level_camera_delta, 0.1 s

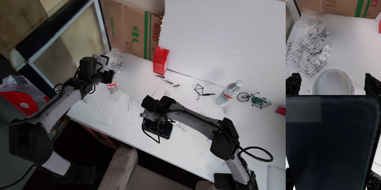R 92 813 255, 1 100 -1, 40 0 92, 80. L -189 652 502, 24 59 77, 95 1 -31, 74. Camera 871, 1 88 48, 100 -1 0

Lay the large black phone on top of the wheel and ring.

R496510498500499501495 L501500501500502500499
